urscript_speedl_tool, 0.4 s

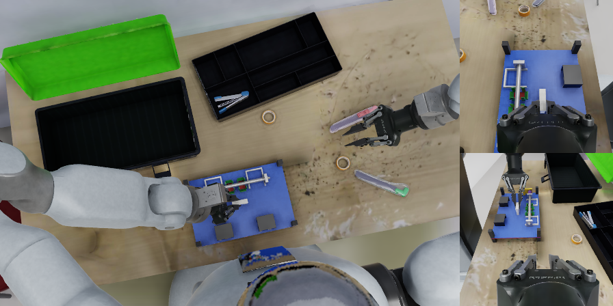R 267 1181 274, -70 70 -14, -19 0 98, 21. L 21 1294 142, 49 86 10, 21 -1 -98, 11. Camera 1343, 0 98 20, 100 0 0

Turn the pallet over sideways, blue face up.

speedl(in_tool([0.000, 0.000, 0.000, 0.00, 0.00, 0.00]), a=5) # right
rq_move(204) # right
speedl(in_tool([0.008, -0.002, -0.001, 0.00, 0.02, 0.00]), a=5) # left
rq_move(255) # left
